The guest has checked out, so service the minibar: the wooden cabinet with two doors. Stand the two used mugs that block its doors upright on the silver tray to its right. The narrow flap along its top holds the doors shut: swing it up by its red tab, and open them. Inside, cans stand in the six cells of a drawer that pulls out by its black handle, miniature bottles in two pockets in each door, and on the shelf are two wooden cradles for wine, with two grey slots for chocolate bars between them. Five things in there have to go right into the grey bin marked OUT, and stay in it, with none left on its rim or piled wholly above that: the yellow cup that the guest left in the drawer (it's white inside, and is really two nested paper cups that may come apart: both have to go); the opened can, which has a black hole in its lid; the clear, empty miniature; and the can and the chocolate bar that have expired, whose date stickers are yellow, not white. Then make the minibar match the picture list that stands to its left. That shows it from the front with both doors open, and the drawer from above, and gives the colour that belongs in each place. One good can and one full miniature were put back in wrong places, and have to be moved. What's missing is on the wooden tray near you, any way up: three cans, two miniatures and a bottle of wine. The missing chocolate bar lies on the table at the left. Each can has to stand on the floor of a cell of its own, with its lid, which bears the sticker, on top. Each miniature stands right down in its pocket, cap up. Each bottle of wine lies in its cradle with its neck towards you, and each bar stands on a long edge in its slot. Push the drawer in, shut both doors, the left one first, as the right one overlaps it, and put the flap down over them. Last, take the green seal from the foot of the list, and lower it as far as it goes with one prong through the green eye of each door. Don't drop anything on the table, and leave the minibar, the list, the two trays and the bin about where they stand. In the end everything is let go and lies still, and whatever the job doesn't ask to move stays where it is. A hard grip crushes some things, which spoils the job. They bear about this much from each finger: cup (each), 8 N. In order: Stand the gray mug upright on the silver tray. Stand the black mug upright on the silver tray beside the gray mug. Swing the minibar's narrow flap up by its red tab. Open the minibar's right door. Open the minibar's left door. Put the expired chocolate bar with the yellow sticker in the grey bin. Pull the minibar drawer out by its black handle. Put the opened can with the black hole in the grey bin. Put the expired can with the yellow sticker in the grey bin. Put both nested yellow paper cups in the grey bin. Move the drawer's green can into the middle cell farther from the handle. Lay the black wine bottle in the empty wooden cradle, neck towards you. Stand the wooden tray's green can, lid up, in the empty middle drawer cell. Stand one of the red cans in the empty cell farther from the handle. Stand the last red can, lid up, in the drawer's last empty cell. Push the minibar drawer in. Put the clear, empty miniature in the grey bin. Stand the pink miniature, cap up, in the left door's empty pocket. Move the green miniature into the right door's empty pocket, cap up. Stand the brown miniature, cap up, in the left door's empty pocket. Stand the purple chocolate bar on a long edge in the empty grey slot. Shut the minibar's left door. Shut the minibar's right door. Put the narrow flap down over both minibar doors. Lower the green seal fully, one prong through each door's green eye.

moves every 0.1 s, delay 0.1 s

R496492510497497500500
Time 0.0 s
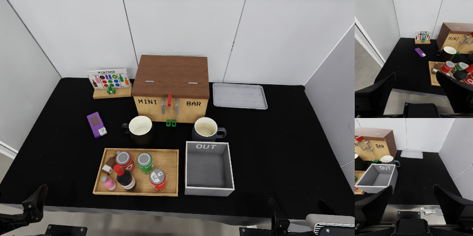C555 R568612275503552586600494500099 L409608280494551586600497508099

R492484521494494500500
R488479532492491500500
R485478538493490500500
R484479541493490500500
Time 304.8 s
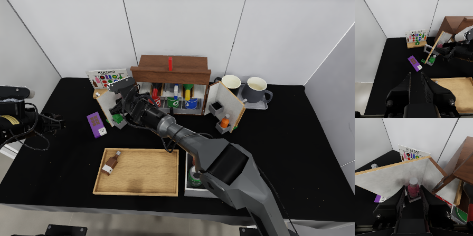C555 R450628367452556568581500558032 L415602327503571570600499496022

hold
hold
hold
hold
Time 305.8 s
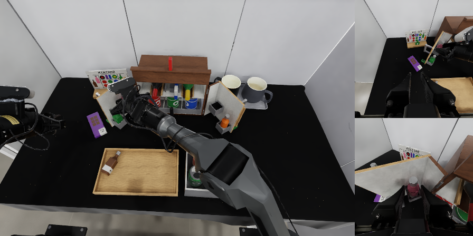C555 R450629367452556567581500558037 L415602327503571570600499496022

hold
R506492490
R512484480
R506484468499497502500
R496487460497494505500
R488493460497492505500
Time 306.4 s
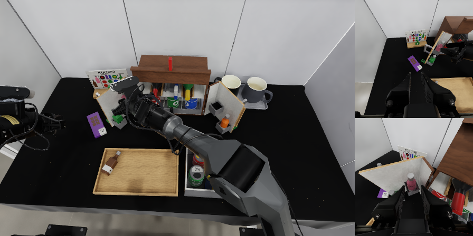C555 R454623362451556567581501558037 L415602327503571570600499496022

R477498461497489507500
R470500463498487508500
R469501466499487508500
R466499467503486511500
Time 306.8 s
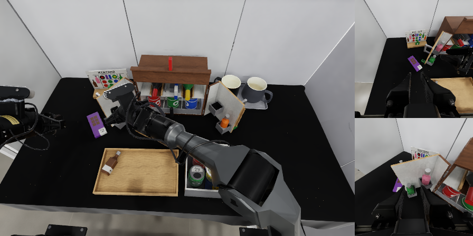C555 R448621351440553560575509566037 L415602327503571570600499496022

R463497467505485513500
R471496475505488510500
R474494480508491512495
R476495483510494514495
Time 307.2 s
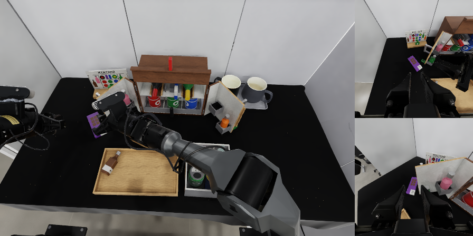C555 R438619342426542553563514576036 L415602327503571570600499496022

R481494488514500515495
R487494495517506514500
R496494501517512510500
R502493506517515508500
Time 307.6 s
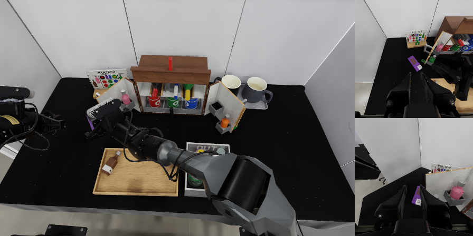C555 R433615340421523556560514579031 L415602327503571570600499496022

R509492510515517505500
R512492513513519505500
R515492514511520504500
R517491514509522504500
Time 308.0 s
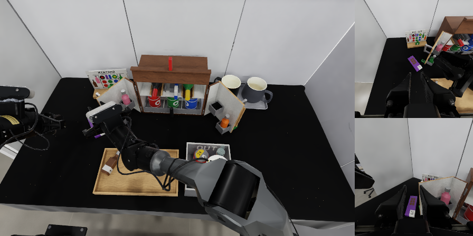C555 R436609344433503574574506567031 L415602327503571570600499496022

R517492513506522504495
R518495512504523504495
R515509509500522501500
R512523506496521498500
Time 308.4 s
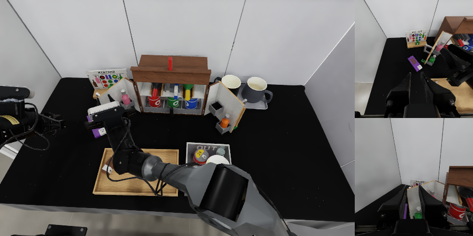C555 R442605349453495588588506547026 L415602327503571570600499496022

R505532501493516495500
R501535497493512494500
R498526496495507495500
R496522494496505495500
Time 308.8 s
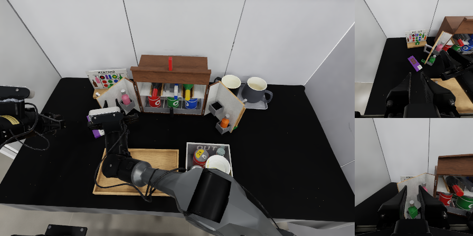C555 R446613351470501595595505530026 L415602327503571570600499496022

R494519494497503496500
R494518493497503496500
R494516494498502496500
R494514494498501496500
